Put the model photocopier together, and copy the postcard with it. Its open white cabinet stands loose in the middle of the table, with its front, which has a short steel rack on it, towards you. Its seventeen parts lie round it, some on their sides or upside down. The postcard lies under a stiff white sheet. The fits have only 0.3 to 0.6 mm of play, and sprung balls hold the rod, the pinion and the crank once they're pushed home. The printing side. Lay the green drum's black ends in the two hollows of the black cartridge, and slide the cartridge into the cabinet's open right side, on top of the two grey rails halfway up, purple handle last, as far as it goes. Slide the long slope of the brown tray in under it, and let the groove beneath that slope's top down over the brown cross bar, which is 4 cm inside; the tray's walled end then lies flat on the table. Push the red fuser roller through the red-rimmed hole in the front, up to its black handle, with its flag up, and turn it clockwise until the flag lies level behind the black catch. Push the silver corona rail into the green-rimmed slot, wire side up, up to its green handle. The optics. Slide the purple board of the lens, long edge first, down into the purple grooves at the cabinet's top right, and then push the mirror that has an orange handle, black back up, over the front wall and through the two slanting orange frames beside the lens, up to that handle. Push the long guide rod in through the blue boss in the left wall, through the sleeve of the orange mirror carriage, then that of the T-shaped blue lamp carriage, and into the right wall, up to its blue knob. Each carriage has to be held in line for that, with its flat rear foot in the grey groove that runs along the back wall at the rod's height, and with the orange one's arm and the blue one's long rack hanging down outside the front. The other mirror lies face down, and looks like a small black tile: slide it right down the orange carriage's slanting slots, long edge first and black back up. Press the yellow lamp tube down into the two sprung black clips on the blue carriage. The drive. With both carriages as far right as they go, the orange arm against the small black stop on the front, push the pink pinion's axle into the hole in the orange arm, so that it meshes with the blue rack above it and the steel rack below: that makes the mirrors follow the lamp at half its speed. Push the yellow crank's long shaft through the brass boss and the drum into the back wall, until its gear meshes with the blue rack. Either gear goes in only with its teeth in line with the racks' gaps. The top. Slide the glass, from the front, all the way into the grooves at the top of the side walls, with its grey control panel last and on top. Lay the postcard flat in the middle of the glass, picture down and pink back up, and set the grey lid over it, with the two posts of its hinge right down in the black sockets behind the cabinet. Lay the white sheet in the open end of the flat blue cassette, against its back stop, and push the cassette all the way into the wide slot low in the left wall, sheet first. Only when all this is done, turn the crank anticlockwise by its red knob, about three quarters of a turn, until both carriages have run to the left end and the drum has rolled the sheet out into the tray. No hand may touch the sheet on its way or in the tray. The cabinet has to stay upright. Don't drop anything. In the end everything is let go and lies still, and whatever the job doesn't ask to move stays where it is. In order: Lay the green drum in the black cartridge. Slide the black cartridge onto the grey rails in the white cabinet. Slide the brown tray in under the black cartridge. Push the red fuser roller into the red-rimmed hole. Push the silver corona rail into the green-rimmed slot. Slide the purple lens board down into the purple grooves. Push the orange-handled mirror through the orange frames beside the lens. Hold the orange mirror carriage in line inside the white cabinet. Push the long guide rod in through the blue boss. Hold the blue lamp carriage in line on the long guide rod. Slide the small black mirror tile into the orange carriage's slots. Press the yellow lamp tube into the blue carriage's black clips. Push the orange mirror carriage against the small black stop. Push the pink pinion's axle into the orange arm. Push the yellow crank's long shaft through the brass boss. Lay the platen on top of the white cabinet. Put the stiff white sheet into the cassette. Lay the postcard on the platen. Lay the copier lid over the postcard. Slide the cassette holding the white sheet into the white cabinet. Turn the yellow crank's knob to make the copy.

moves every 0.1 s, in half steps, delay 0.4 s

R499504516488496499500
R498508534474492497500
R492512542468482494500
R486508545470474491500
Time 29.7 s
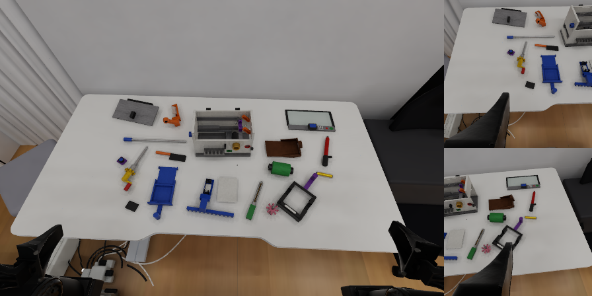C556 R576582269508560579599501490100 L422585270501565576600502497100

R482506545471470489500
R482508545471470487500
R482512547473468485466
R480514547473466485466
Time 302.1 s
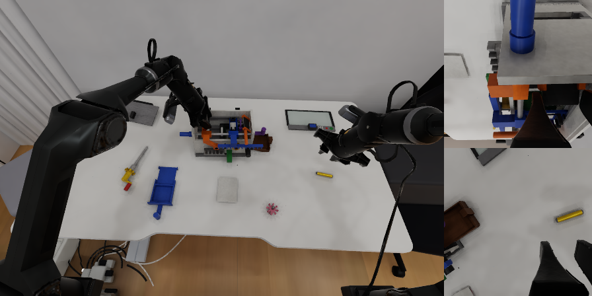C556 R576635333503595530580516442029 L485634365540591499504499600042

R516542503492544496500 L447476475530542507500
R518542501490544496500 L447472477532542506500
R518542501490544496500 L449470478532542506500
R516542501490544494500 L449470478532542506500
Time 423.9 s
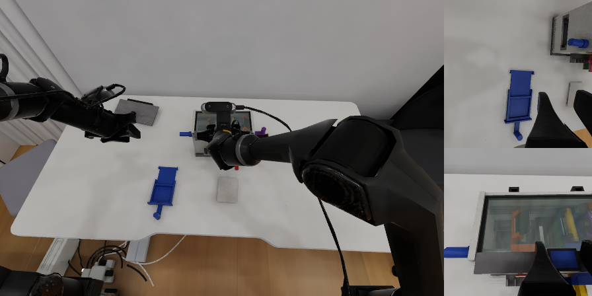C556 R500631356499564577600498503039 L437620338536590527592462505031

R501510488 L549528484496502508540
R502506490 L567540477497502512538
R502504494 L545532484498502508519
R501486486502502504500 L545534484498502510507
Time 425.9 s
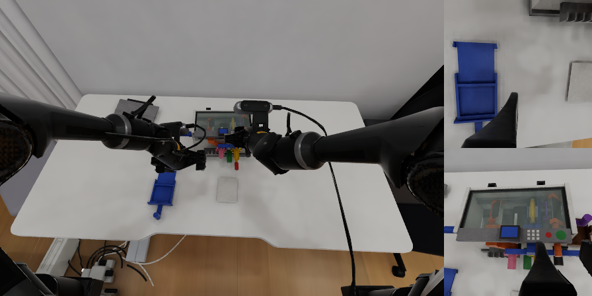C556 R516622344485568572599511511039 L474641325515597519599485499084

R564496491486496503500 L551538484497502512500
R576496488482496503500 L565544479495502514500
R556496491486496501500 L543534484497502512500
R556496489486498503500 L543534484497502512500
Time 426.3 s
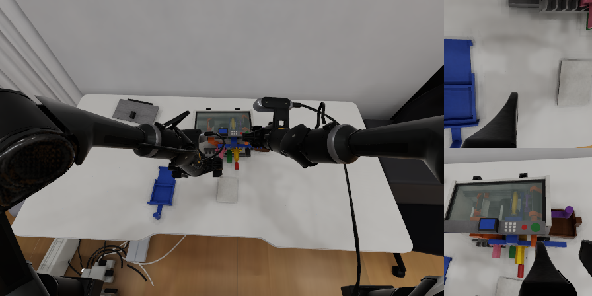C556 R526622343481573566598515512039 L483646323511597520599489497084

R566496489486498505500 L549538484499502514500
R579498486484498505500 L563544479497504516500
R556498489490496502500 L543534482499502512500
R555498487488498505500 L518520491498500508500
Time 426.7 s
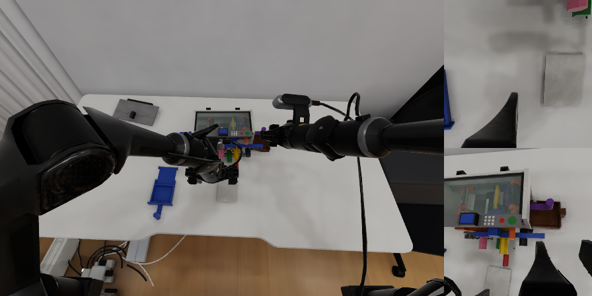C556 R537621341479578559598519510039 L494652320507598519600494495084

R563496487486500507500 L498510500500498506500
R573496486484500507500 L494506504
R554496489488498505500 L494506502
R544492494490498502500 L496506502
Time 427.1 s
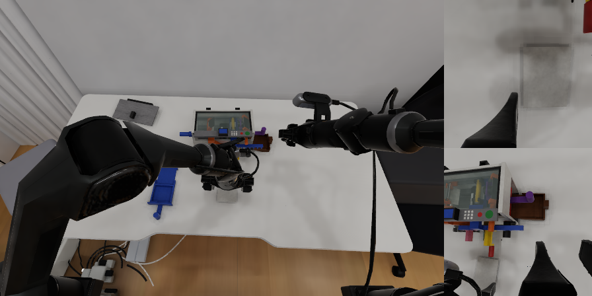C556 R548621340477582553597521508039 L502657317502598518600499493084

R540488498492498500500 L496504502
R540488502492500498500
R536488502494500498500
R530490501494498498500
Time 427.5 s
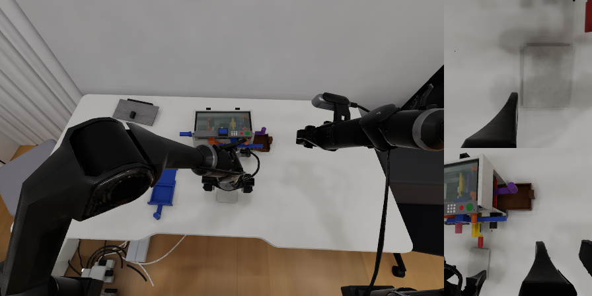C556 R557622337475585546597526505039 L502657317501598518600500494084

R526490501
R522490503496498500500
R522492503
R522492505496500500500
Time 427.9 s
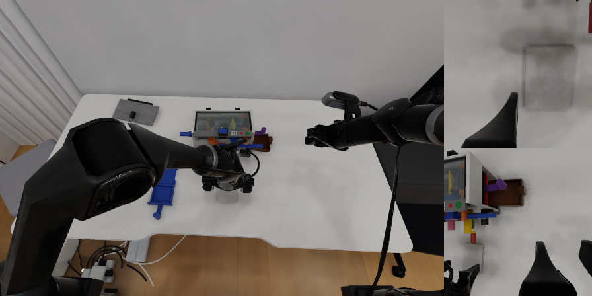C556 R562621336475587542597526503039 L502657317500598518600501494084

R520494503
R514494505
R510498504
R508496506
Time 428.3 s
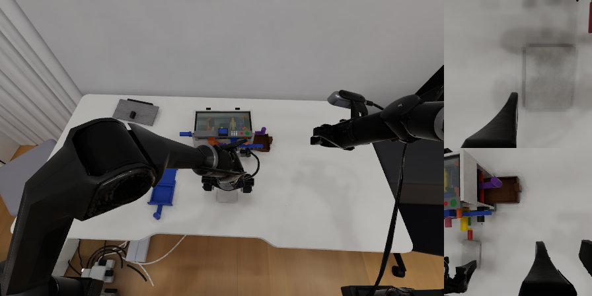C556 R566620335475588539596526502039 L502657317500598518600501494084

R506496506
R506496506
R506498506
R504498506
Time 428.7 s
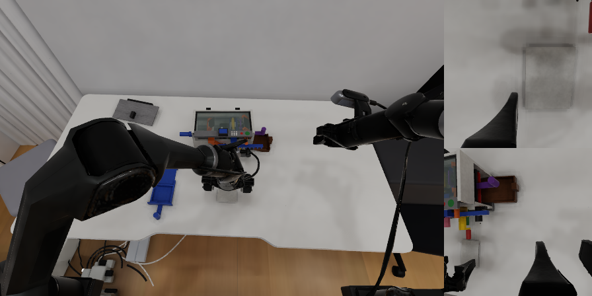C556 R567620335475589538596527501039 L502657317500598518600501494084

hold
hold
hold
hold
L502518502
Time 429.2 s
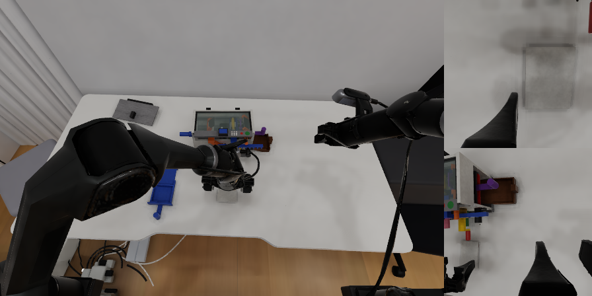C556 R568620336475589539596526502039 L502657317500598518600501494084

L502530504
L502536504
L502530504
L506522508
L508518510502500494500
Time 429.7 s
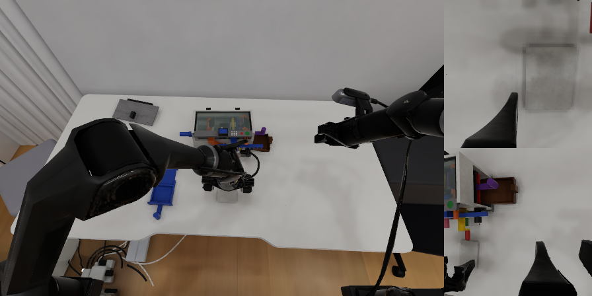C556 R568620336475589539596526502039 L501660317498598517600503494084

L508516510502500494500
L506516510
L505516512
L505518512
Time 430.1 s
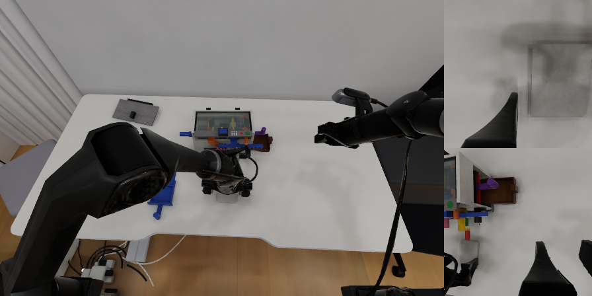C556 R568620336475589539597526502039 L501664317497599517600504494084

L505512512
L504506510
L504500510
L504500508
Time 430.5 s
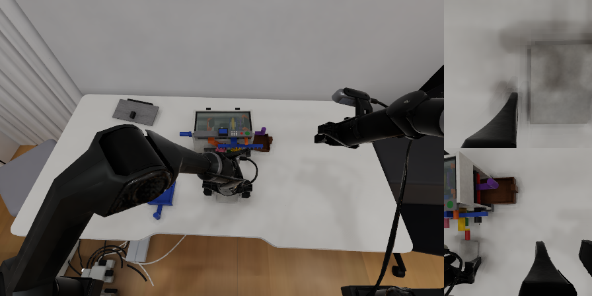C556 R568620336475589539597526502039 L501667317498599517600503493084

L502500508
L502500506
L500500504
hold
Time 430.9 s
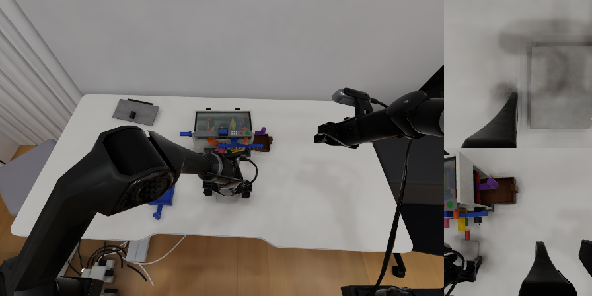C556 R568620336475589539597526502039 L501668317498599517600503493084

hold
L500500498500500500495
L500500498500500500495
L500500498500500500491
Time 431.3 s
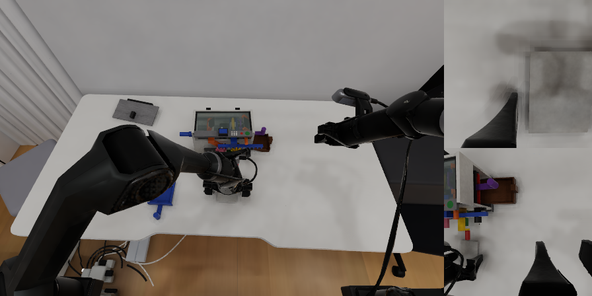C556 R568620336475589539597526502039 L502668318500598518600501494084

L500500498500500500491
L498500498500500500491
L498500498500500500491
L498500498498500502491
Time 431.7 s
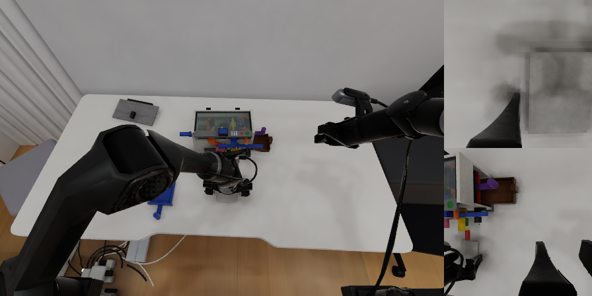C556 R568620336475589539597526502039 L502668319500598518600501494078

L498500498498500502491
L498500498500500502491
L500500500500500500491
L500500500500500500495
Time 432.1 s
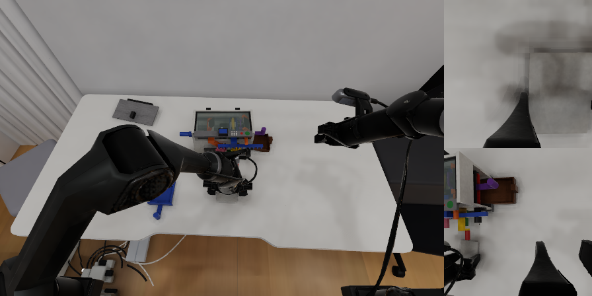C556 R568620336475589539597526502039 L502668319500598518600501494062

L500500498500500500495
L498500498500500500495
L500500498500500500506
hold
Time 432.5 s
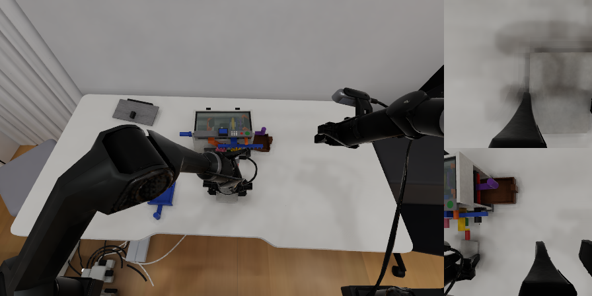C556 R568620336475589539597526502039 L502668319500598518600501494061

hold
L498464498
L498426498
L500386500
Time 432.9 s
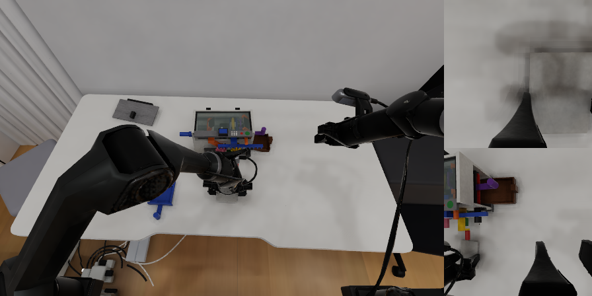C556 R568620336475589539597526502039 L502668319500598518600501494061

L502360502
L498352500
L494352498
L492350500
L492348502
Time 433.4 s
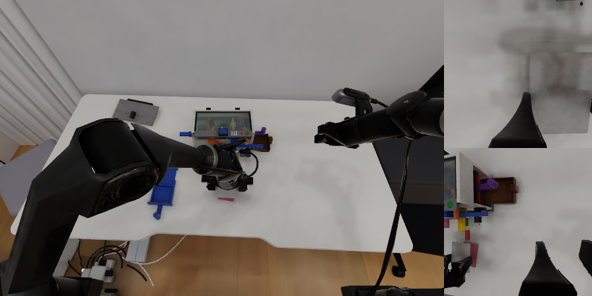C556 R568620336475589539597526502039 L501656319500598518600501495061

L488348505
L482348507500500500500
L471350511
L461352514500500502500
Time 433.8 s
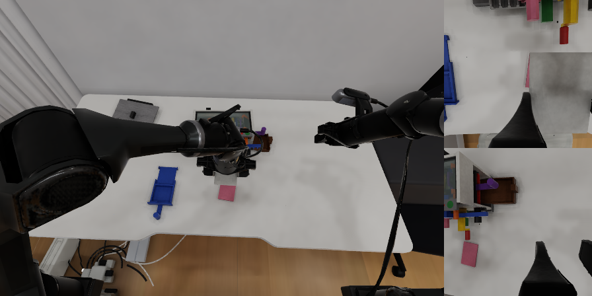C556 R568620336475589539597526502039 L500630319499598518600501495061

L445386519
L431420523500500502500
L427446523
L433488523500500502500
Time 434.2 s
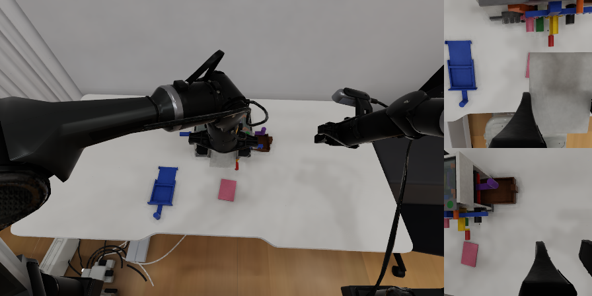C556 R568620336475589539597526502039 L498609320499598518600502494061

L435524519
L439548517500502502500
L461538518
L469538521504502498500
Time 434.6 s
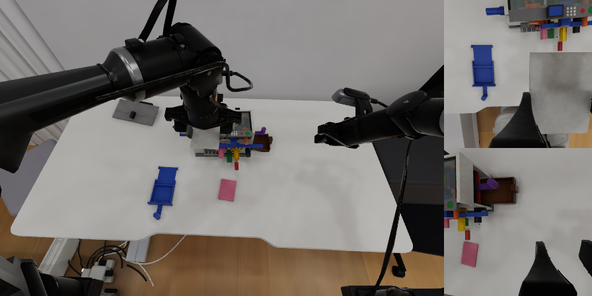C556 R568620336475589539597526502039 L485596325497598518600504496061

L469546521506502496500
L463558522506502498500
L471546519506502496500
L473546521506502498500
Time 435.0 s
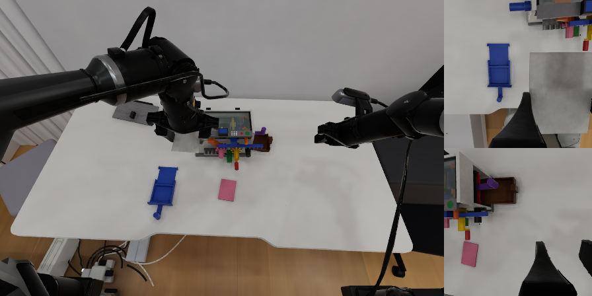C556 R568620336475589539597526502039 L476605326494599515600507495061

L469556523
L465568522
L473558519
L471560519
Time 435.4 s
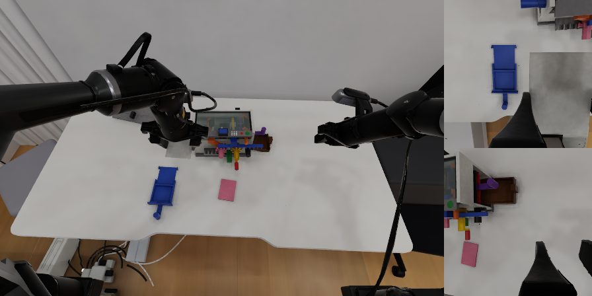C556 R568620336475589539597526502039 L470613327494599516600506496061

L469564521504502502500
L467574522
L475558517
L473558517
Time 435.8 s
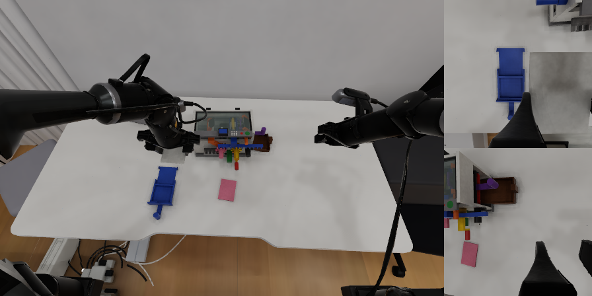C556 R568620336475589539597526502039 L465623329495599516600506496061

L469564520
L465576522
L471560517
L473558517502502502500
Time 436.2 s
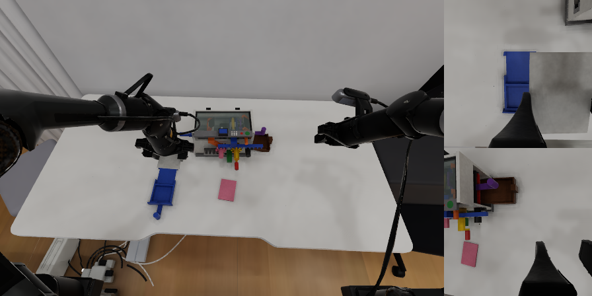C556 R568620336475589539597526502039 L459635330493598517600507496061

L473558517
L475558515
L477552513
L483538513
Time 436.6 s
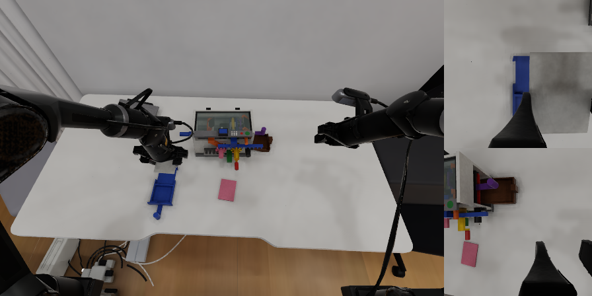C556 R568620336475589539597526502039 L454645332493598517600508496061

L490532510
L494528508
L496526508
L498524506
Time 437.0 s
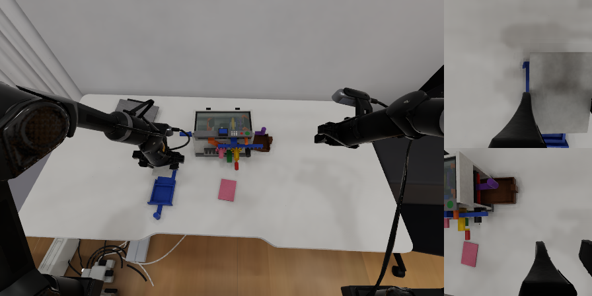C556 R568620336475589539597526502039 L450653333492598517599509494061

L498522506
L500520506
L500520508
L498516508
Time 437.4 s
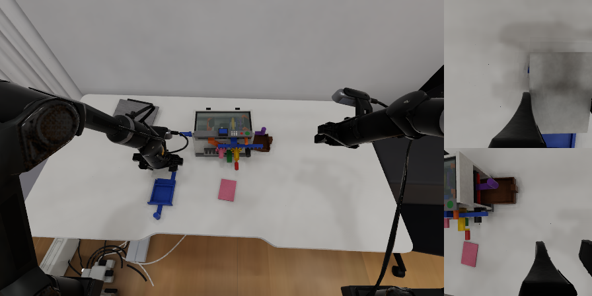C556 R568620336475589539597526502039 L449658334492598517599509494061

L500510508
L500504510
L502502510
L502502508
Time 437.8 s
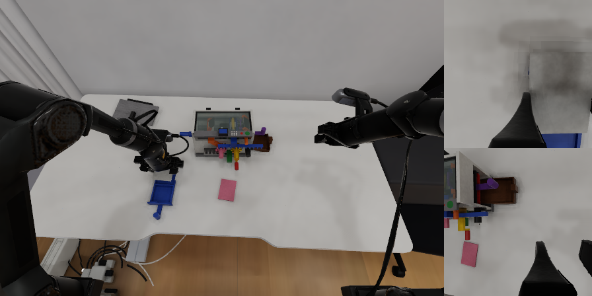C556 R568620336475589539597526502039 L449661333492598517599509494061

L502502508
L500502508
L500500506
L500500506
